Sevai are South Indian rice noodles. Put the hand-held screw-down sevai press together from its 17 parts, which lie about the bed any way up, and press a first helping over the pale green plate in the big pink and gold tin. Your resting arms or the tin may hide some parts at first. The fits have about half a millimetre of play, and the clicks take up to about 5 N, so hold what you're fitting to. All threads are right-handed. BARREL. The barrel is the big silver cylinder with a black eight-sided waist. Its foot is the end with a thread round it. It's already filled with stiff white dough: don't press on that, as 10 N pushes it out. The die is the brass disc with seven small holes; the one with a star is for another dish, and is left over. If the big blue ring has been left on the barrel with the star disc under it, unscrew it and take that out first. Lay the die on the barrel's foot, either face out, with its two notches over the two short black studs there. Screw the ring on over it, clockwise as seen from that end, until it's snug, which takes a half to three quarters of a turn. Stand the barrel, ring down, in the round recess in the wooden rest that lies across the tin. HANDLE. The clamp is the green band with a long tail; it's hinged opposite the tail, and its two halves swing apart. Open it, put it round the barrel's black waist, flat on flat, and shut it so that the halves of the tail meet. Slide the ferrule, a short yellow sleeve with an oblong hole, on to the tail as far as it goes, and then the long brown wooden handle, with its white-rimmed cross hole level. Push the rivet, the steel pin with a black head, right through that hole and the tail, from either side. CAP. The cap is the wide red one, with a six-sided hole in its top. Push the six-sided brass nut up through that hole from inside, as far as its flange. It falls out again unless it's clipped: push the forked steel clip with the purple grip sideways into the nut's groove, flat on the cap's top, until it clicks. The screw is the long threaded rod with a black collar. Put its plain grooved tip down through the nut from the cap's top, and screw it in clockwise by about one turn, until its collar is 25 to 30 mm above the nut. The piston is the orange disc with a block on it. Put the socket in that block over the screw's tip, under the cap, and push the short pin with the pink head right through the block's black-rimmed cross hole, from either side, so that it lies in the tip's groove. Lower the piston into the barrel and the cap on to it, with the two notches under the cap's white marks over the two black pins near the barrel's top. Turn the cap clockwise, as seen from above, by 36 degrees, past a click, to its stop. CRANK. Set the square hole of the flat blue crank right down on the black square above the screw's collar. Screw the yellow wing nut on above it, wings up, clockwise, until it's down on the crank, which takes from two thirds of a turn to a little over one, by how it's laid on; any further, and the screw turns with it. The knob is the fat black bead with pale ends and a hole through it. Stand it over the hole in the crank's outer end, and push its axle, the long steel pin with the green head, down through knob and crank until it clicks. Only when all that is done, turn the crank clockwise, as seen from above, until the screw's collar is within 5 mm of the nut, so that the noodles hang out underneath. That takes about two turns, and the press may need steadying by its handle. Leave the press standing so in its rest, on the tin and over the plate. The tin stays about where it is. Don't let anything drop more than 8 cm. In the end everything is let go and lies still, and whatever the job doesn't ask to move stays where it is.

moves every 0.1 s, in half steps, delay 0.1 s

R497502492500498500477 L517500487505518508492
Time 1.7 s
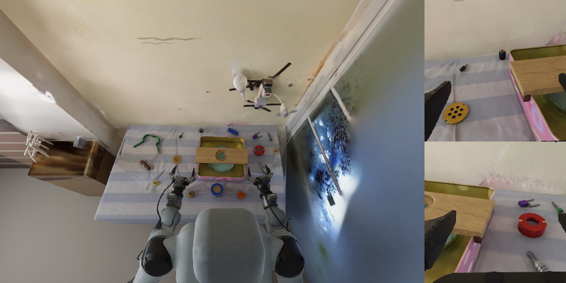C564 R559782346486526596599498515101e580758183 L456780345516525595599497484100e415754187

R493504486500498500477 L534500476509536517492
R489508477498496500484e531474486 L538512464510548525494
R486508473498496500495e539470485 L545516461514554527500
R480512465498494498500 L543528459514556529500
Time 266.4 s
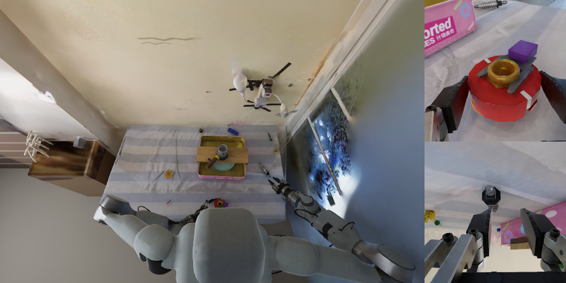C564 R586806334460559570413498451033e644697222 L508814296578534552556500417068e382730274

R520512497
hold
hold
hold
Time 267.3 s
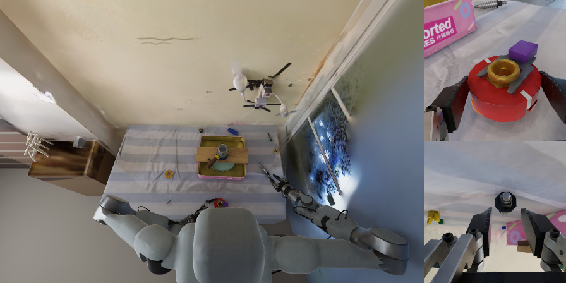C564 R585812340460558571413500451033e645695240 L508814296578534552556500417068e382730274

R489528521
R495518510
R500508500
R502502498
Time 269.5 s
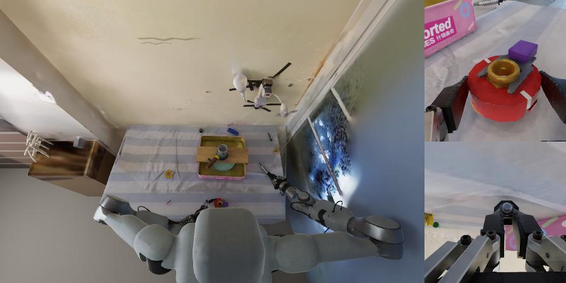C564 R584813342460560570413500451013e644694244 L508814296578534552556500417068e382730274

R459410483480508499490
R433372486480512503490
R423362481476512500490
R408374468468514496490
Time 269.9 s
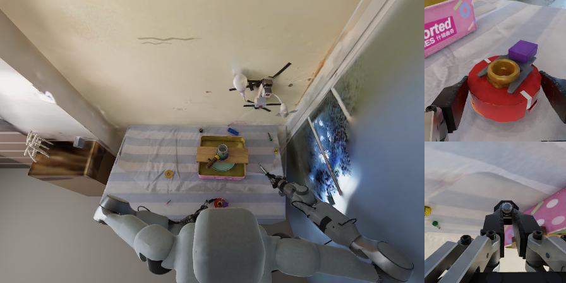C564 R576795335468575558409492460013e644698228 L508814296578534552556500417068e382730274

R398390459462516496490
R383426446452516493490e504414689
R376454434441520490490e472376747
R365470417431522487490e428356778
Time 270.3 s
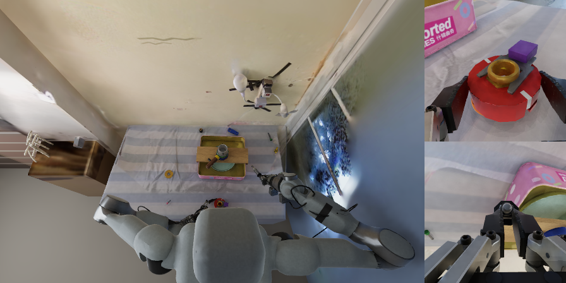C564 R560782329475587542405485474013e643693242 L508814296578534552556500417068e382730274

R358476405421526485490e383356781
R356478402417528483490e349374763
R352476404417530483490e327402731
R348468408419530485490e321436693
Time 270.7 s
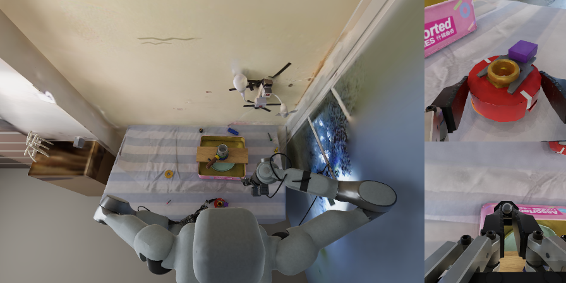C564 R539779315483598506402483495013e629674281 L508814296578534552556500417068e382730274

R351460418423530485490e332468649
R372454442437526490490e363488603
R396456463452522493490
R439484482470516494490
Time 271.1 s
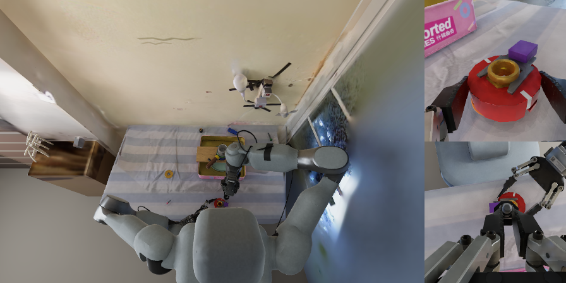C564 R510769296488588455402498522013e600667309 L508814296578534552556500417068e382730274

R462512492484508497490
R486512497492504499490
R496506500e492494501
Re496488498
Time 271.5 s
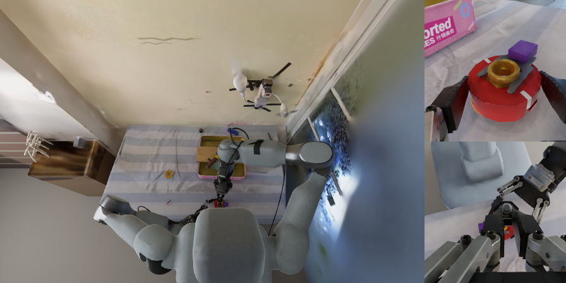C564 R505771294487585449403500525013e593669314 L508814296578534552556500417068e382730274

hold
hold
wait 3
L500490500
L500478500
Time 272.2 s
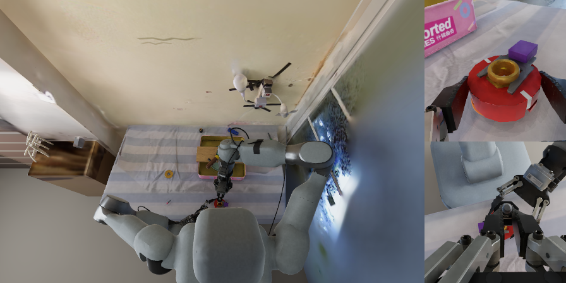C564 R505771295487585449403500525013e592668313 L508814296578534552556500417068e382729274

L500462500
L502448502
L504444504
L504444504
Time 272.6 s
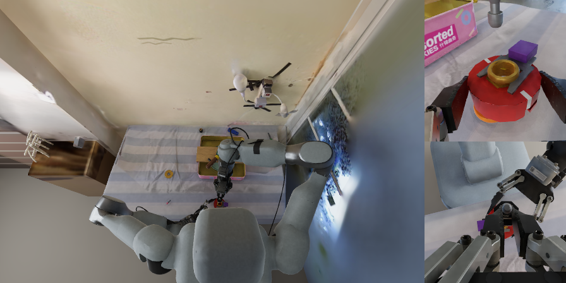C564 R505771295487585449403500525013e592668313 L507807296578535552556500417068e379725272

L504462504e485482483
L504480502e493494488
L502490502
L502490502
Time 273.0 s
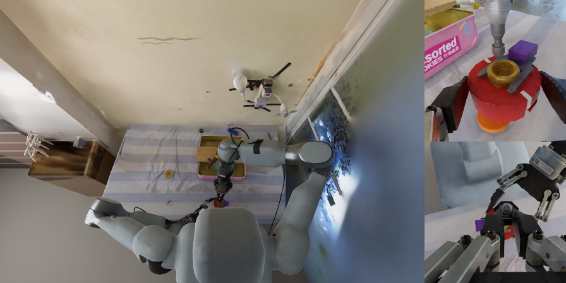C564 R505771295487585449403500525013e592668313 L507804296578535552556500417068e378723270

L502490502
L504490502
L502492502
L502496502
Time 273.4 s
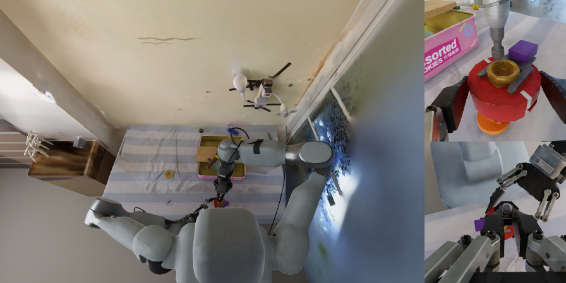C564 R505771295487585449403500525013e592668314 L508803296578534552556500417068e377723270

hold
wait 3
R502512502494500500490
R504524504490500501490
R506534502492502499490
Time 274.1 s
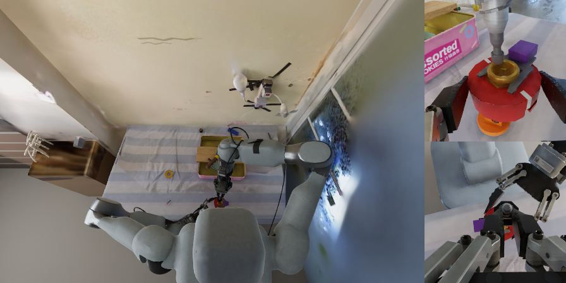C564 R505772295486583446403500525013e591669314 L508802296578534552556500417068e377723270

R504532500e486504507
R500528498e484498507
R502522500
R502518498
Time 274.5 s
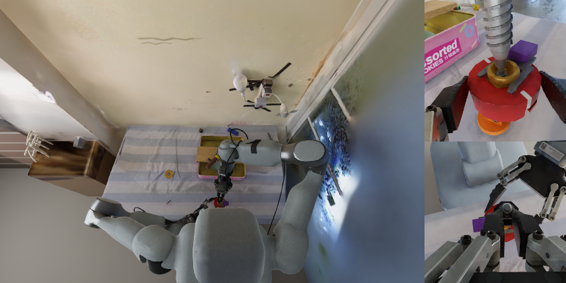C564 R505777295486583446403501526013e590671316 L508803296578534552556500417068e377723270

R500512498
R500512498
R500514498
R502516496e490500503
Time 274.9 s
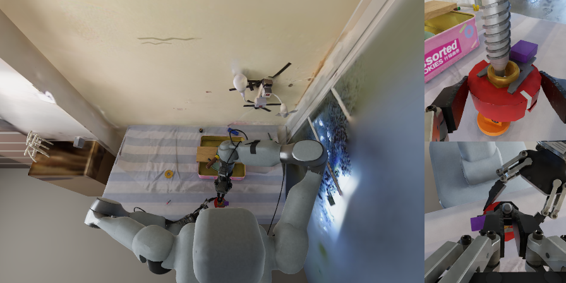C564 R505780296486583446403501526013e589672316 L508802296578534552556500417068e377723270

R502516498e490500503
R502510500
hold
hold
